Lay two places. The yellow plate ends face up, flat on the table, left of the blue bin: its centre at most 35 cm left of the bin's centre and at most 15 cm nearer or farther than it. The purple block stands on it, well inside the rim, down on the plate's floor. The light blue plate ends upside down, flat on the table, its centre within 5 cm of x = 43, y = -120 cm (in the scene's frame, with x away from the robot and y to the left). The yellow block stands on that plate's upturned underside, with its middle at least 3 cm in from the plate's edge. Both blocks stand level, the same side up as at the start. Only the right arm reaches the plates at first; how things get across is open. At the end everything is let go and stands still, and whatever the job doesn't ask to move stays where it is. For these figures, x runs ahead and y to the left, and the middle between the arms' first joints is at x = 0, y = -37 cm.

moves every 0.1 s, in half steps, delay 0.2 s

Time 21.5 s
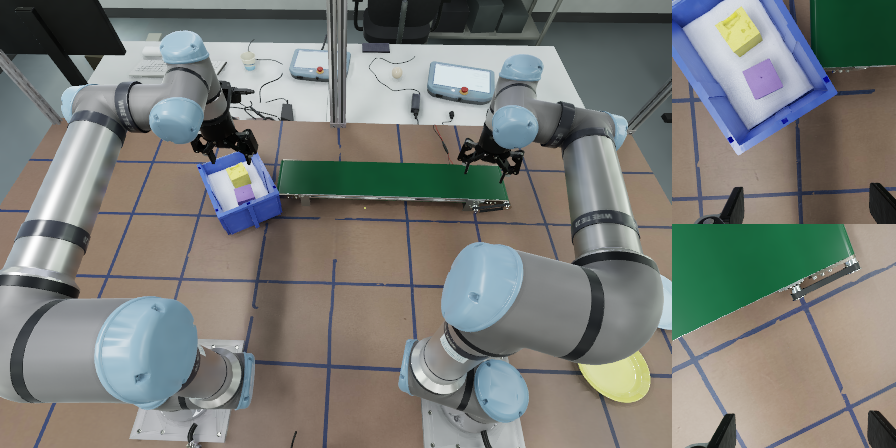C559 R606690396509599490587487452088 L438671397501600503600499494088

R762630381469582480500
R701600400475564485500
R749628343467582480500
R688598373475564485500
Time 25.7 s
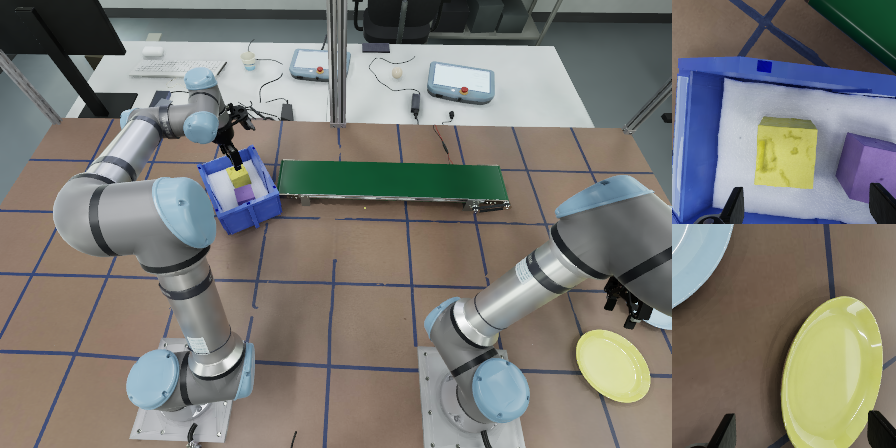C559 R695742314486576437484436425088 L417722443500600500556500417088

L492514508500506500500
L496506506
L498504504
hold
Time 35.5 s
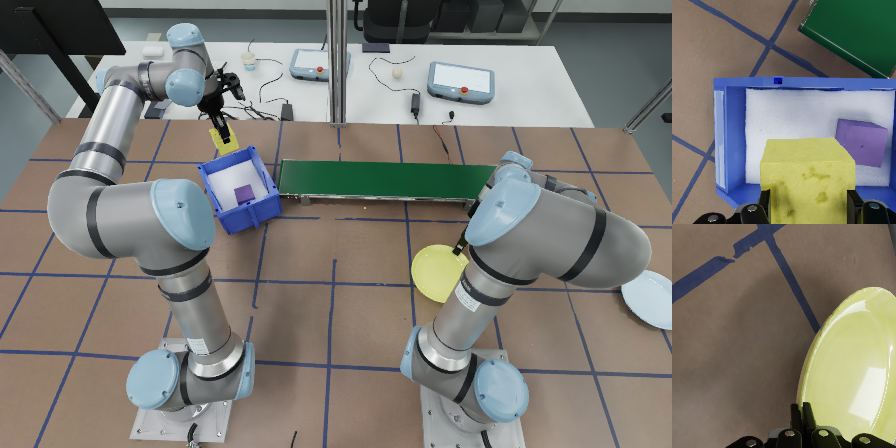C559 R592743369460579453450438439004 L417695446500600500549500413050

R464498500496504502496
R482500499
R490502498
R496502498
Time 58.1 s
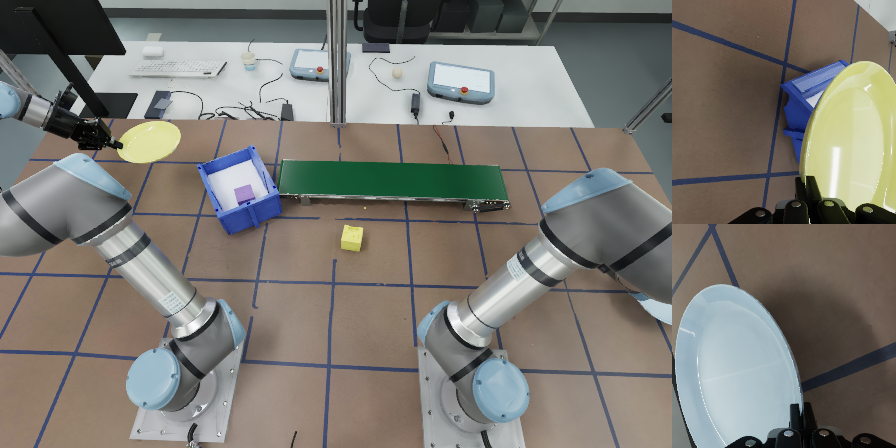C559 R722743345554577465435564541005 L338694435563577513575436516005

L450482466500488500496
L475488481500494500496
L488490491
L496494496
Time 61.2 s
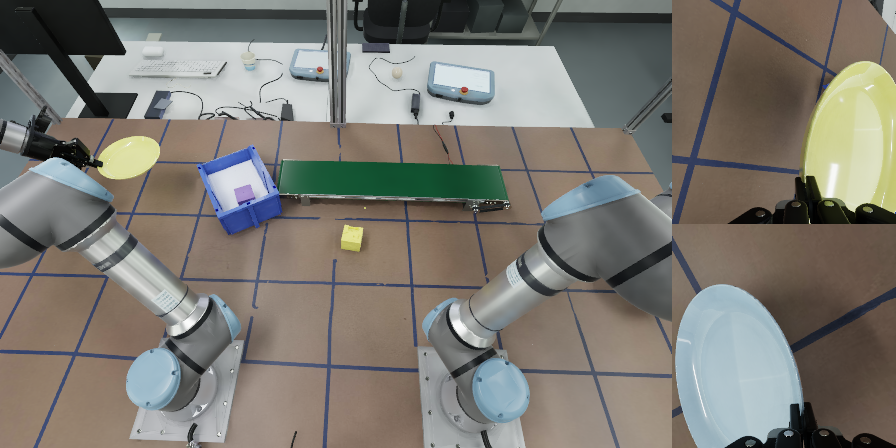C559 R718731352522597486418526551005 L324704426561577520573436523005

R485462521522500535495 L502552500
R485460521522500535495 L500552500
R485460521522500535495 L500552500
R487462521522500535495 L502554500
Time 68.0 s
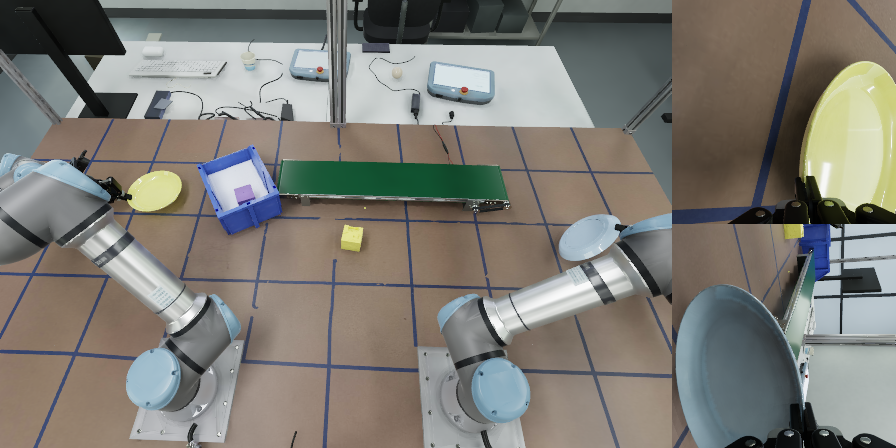C559 R703716375418524552480403513005 L324746426562576519573436524005

R525514485489500483514 L498516498
R529516481489500481512 L496516498
R529518481487500481514 L496518498
R529522481487500479517 L496518498
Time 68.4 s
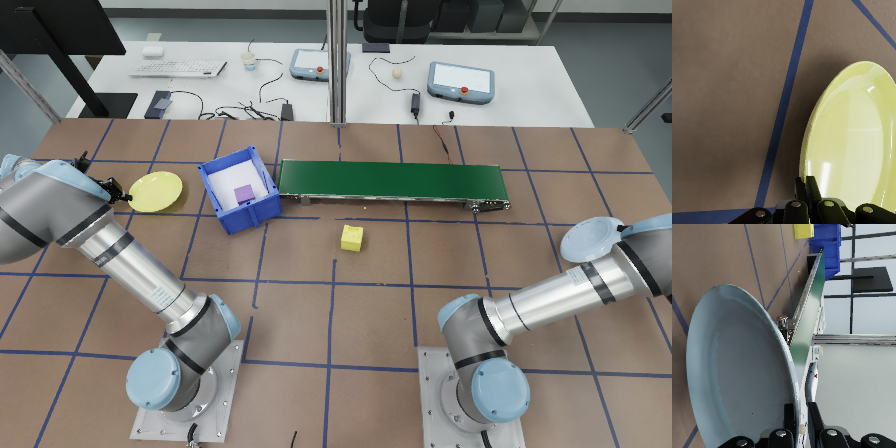C559 R705718374419529551475404516015 L324748426562576519573435524005

R529524481487500479515 L496518498
R527526483487500479517 L496518498
R527528483487500479515 L496518498
R525530483487500479516 L496518498
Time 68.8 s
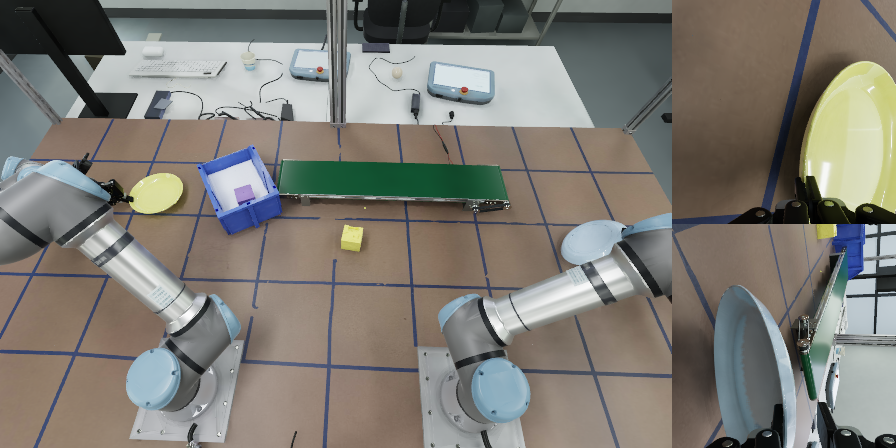C559 R708720371422539549467408521030 L324750426562576519573435524005

R525532483487500479515 L496518498
R523534485487500481510 L496516498
R521534485489500483508 L496516498
R519536487489500483500 L496514498
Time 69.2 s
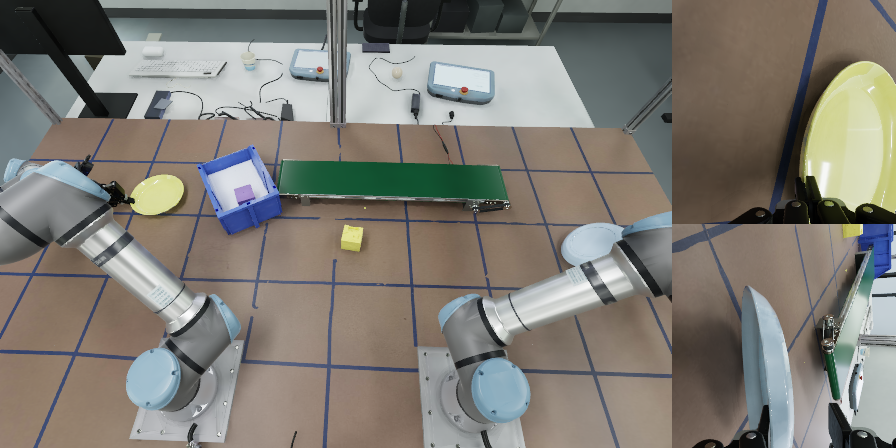C559 R712724369426548547459412526045 L324752426562576519573435524005

R519536487489500485500 L498514498
R517536487489500485500 L498510498500500500514
R517536489491500484500 L498506498
R517536489491500484500 L500504500500500500511
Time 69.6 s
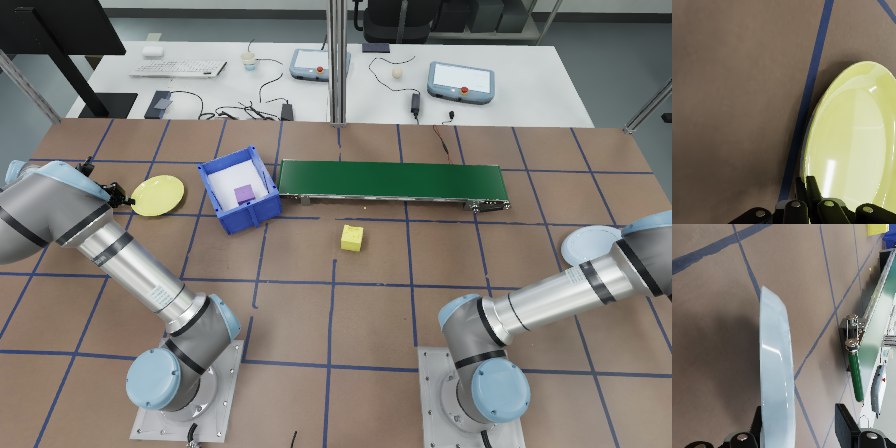C559 R714729368429555544453417530050 L324754426561576519573436523005

R515538489491500484500 L500502500500500500511
R516538491491500484500 L498498500500500500510
R514538491489500485500 L496496498
R514538491489500485500 L496494498500500500507
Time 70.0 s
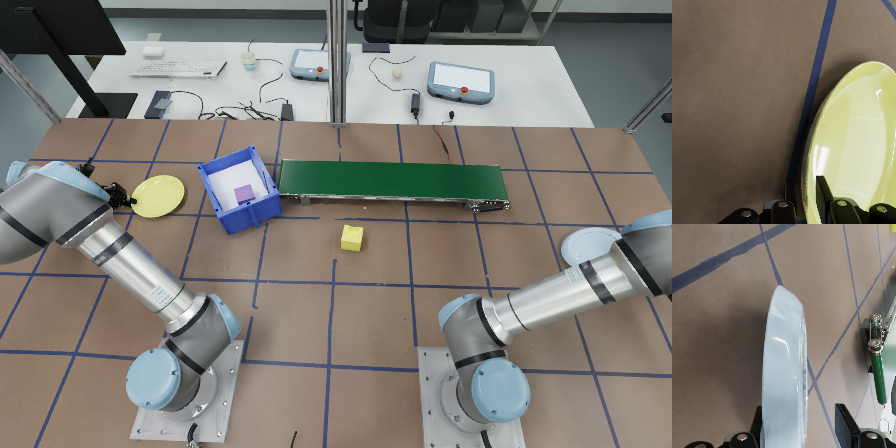C559 R716733366433561542448421533050 L324754426562576519573435523018

R514538491489500485500 L496492498500500500508
R512540491489500485500 L492488498500500502508
R512540493491500484500 L488484497500500502506
R510540494491500484500 L486480497500500502506
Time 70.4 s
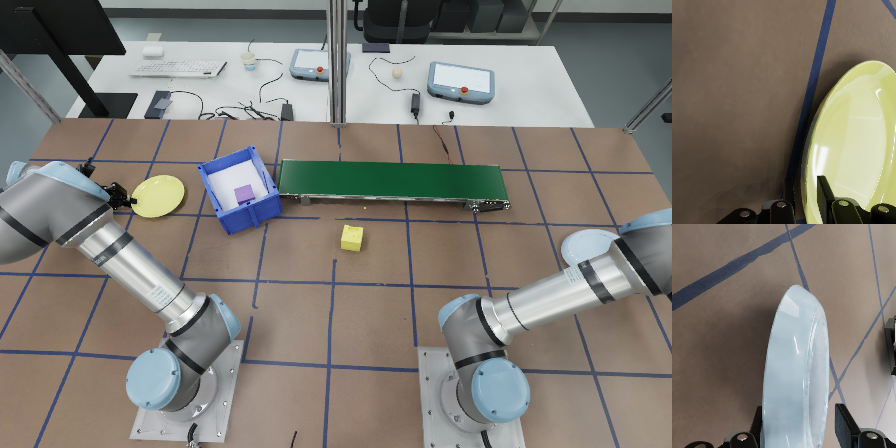C559 R718738365437567539443426536050 L324754426562576519573435523021

R510540494491500486500 L484478497
R508540496494500490500 L484476497502500502505
R508540496496500494500 L484474497
R506540496 L486474497502500500506
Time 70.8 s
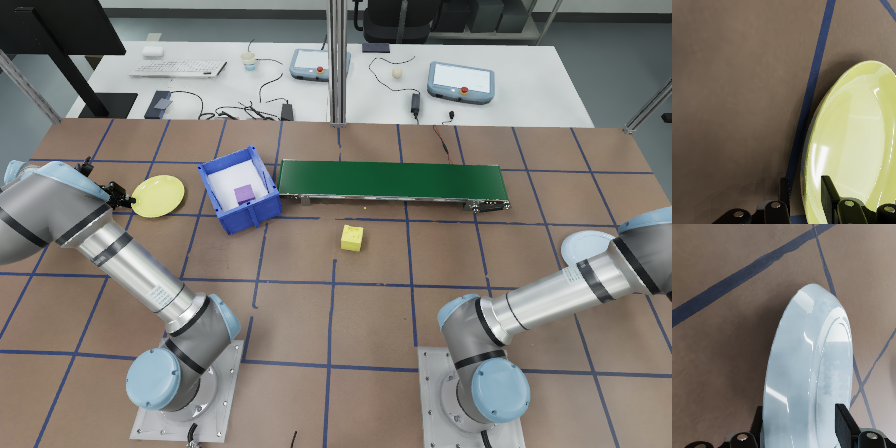C559 R720743364442572537439431539050 L323753425562576519573436524027

R504544496 L486472497500500500505
R508536494 L488472499500498500506
R513526489 L488472499500498500506
R521516485 L490472498500498502507
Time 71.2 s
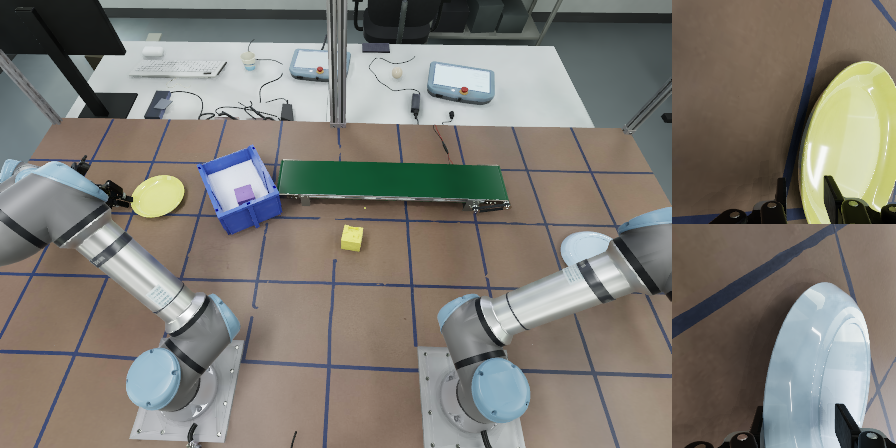C559 R721748364443574536437433540050 L322751425562576519573435523031

R527510483 L490470498500500502506
R529502481 L492470500500500502508
R531496480 L492470500500500502507
R525486483500500500506 L494470500500500502508
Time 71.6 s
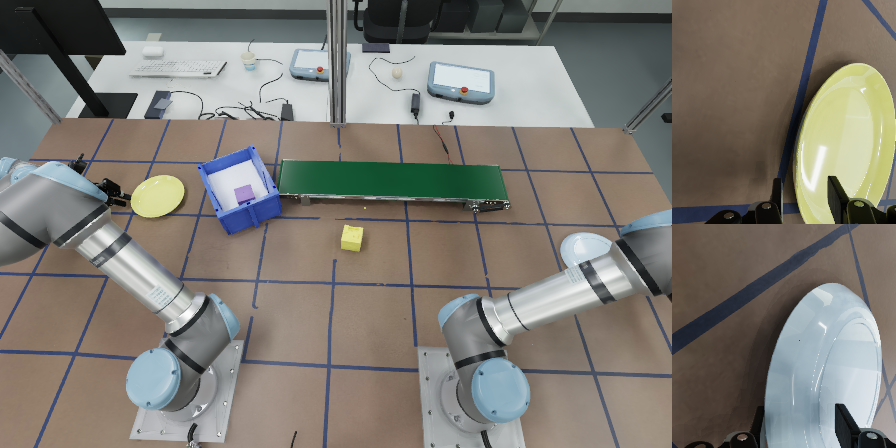C559 R723750362443574536438433540050 L321748425562576519573435524037

R521476485500500500506 L494470500502500502506
R515470489500500500510 L494466498502500500511
R510464494500500500510 L494460498502500500509
R508460496500498500509 L492456498500500500514
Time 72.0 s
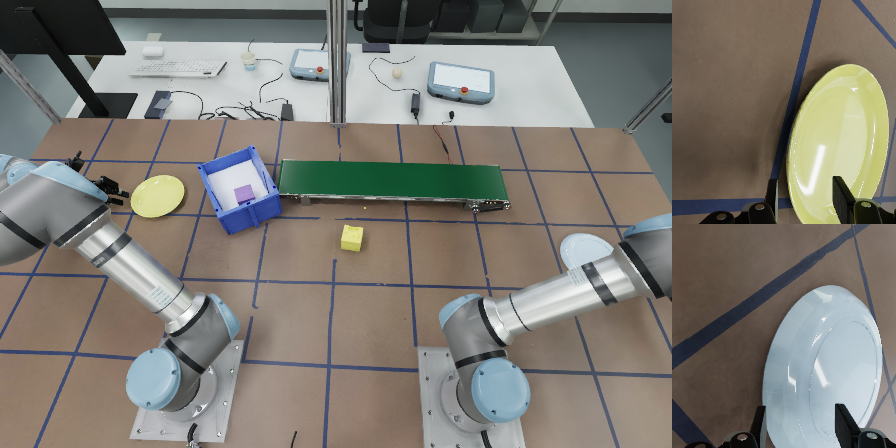C559 R726748360443574536437433540053 L321746425562577519573436524044

R506456496500498500509 L492452500500500500513
R506454496500498500510 L492450500500500502516
R506454496500500500509 L492450500500500502513
R506454496500500500510 L492448498500500502516
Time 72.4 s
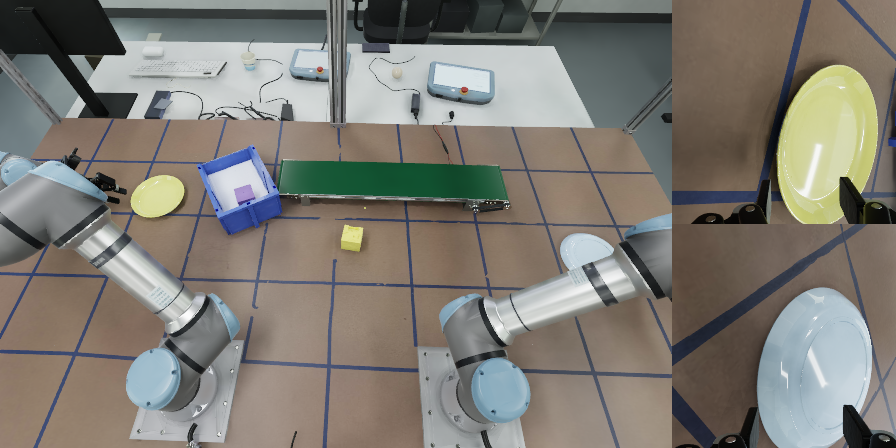C559 R727744359443574536438433540062 L320742425562576519572435523054

R504454498500500500509 L492448498500498502513
R504454498500500498509 L492448498502498502515
R504454498500500498509 L492448498502498502513
R504464498500500498505 L492460498502500500509
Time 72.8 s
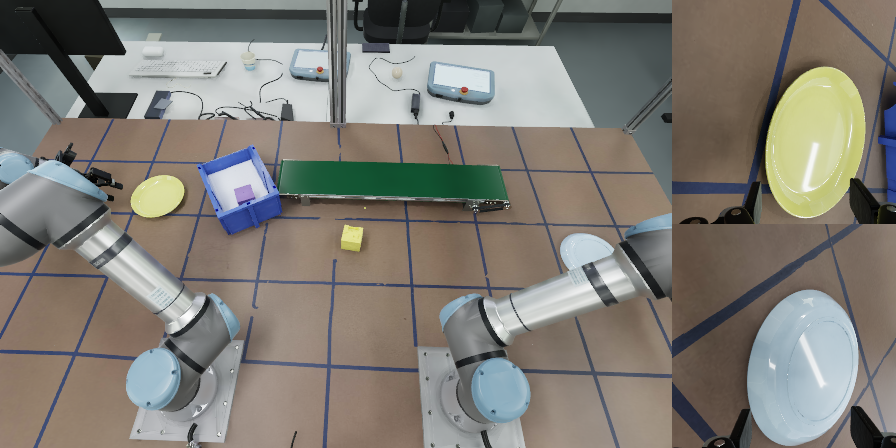C559 R728739359443574536438433540071 L320736425562576519573436523067

R504474498500500500505 L494470500500500500507
R502484498 L496480500
R502490500 L496486500
R500494500 L496490500
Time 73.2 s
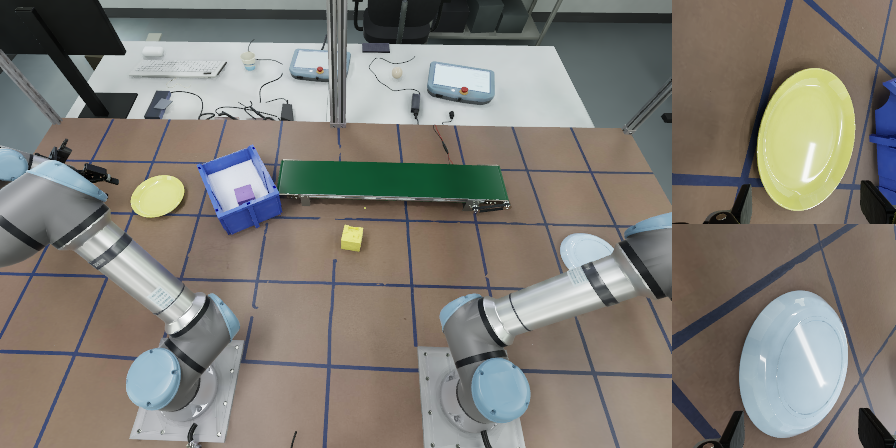C559 R728735359443574536437433540078 L320733424562576519573435524078

R500496500 L496492500
L496492500
L498494500
L498494500
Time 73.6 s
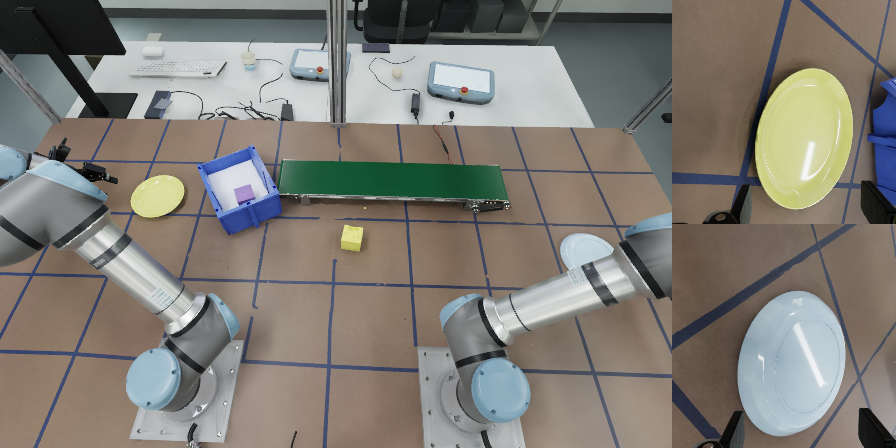C559 R729734358443574536438433540078 L319731424562576519573435524079

L498494500
L498494500
L498494500
L498494500
L498494500
L498496500
L498496500
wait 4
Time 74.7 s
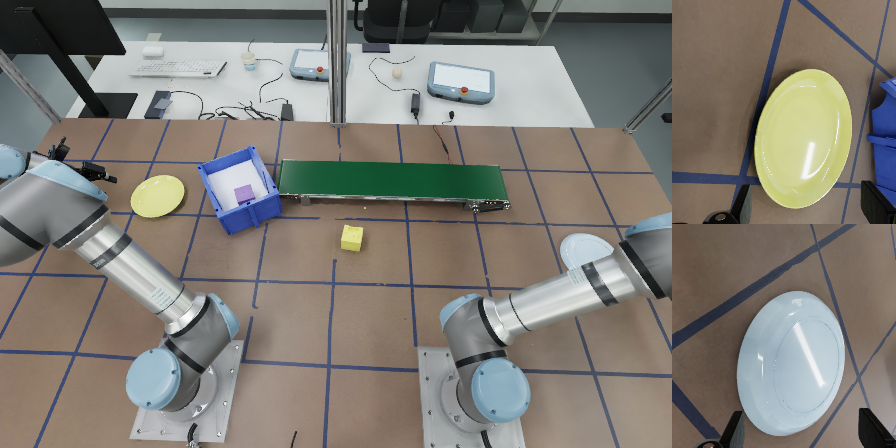C559 R728734358443574536438433540078 L319731424561577519573436524079

R494500506500498498500
R479500527500492496500
R453502556498484494500
R416504592498474492500
R378506628495462488500
R338508658495452484500
R295508682495440480500
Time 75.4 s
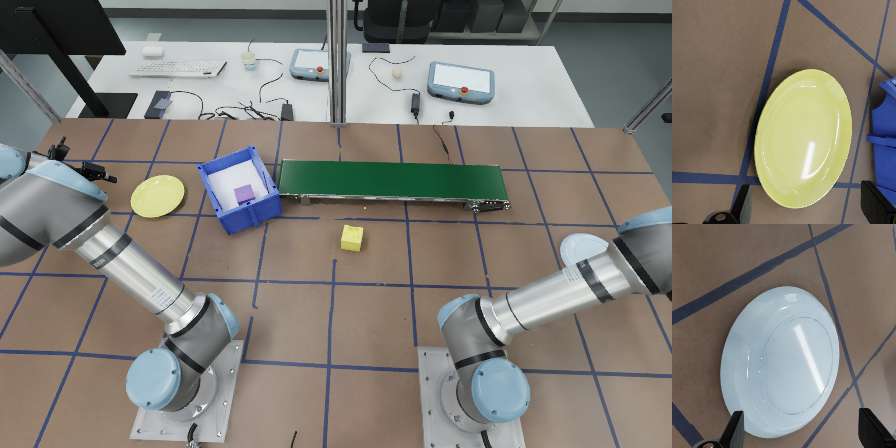C559 R725734363443575533435434537078 L319731424561577519573436524079

R331506645497452484500
R299506652497444480500
R263508656499438478500
R304506624499448482500
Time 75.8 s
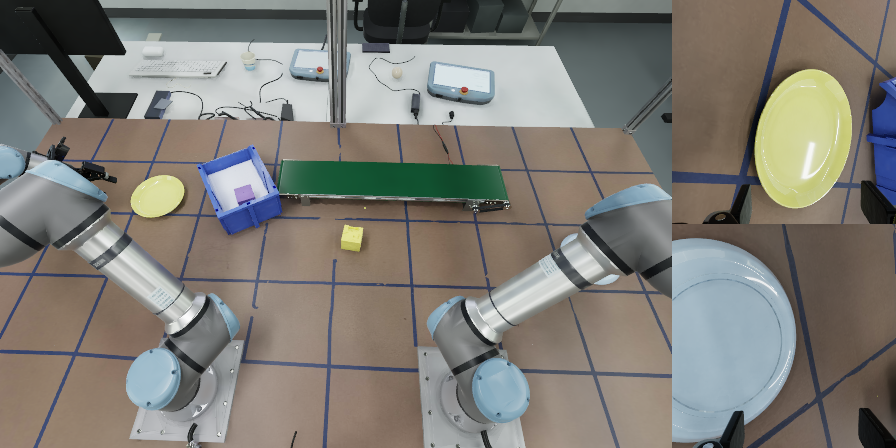C559 R703735384443580518423440522078 L319731424561577519573436524079

R260506632499440478500
R318504593499456484500
R267506600501444480500
R217506600503434476500
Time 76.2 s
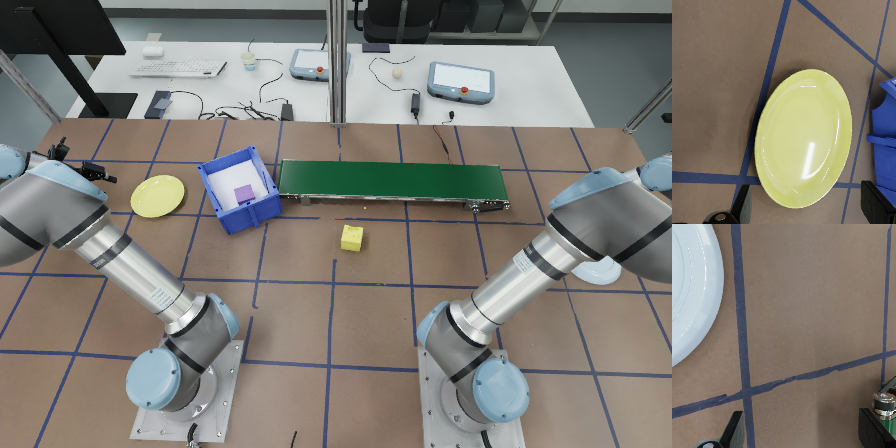C559 R678735401447585505415447504078 L319731424561577519573436524079

R262504578503444480500
R213504572507434476500
R286502547505450482500
R238502539509440480500
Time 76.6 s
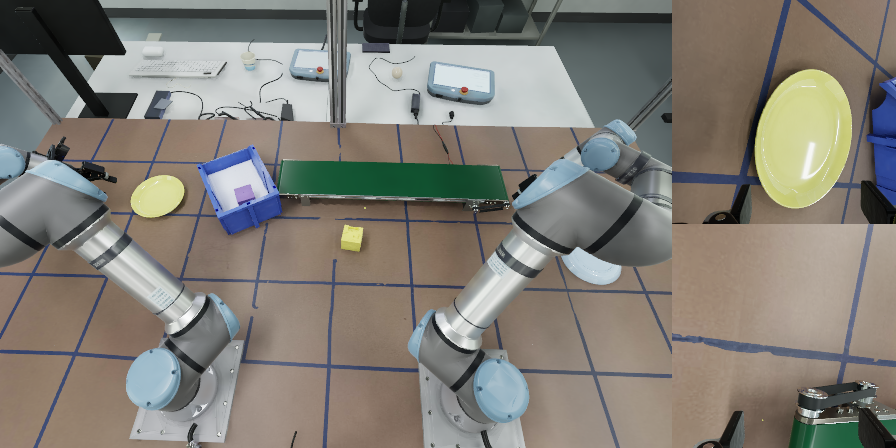C559 R649736412455589493413455482078 L319731424561577519573436524079

R301502524507454484500
R246502515509444480500
R203500497513434477500
R253500492511444481500
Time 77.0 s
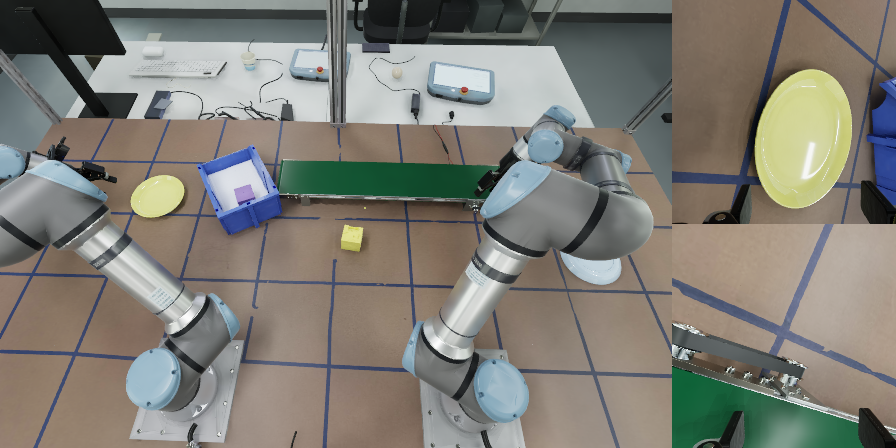C559 R620736418465593487416463461078 L319731424561577519573436524079

R222500472513436479500
R296500472511454485500
R265498452513446483500
R242498429517440483500
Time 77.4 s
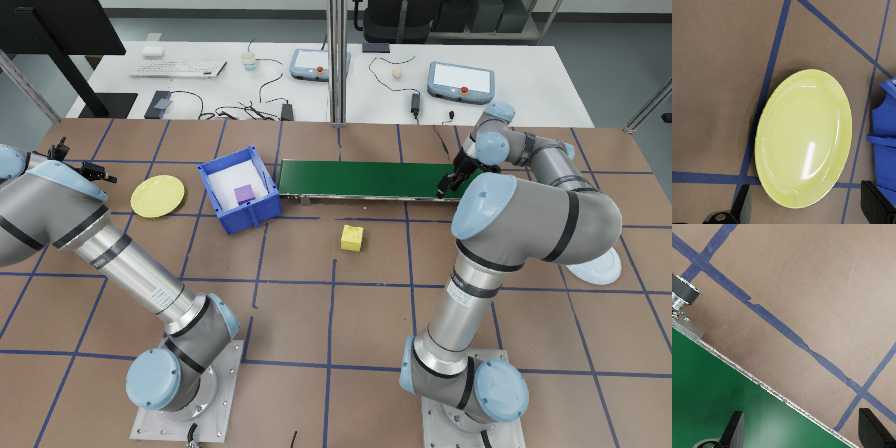C559 R589735418477596484425472440078 L319731424561577519573436524079

R291498436513450485500
R276496417517444485500
R275496401519442485500
R270494383521440485500
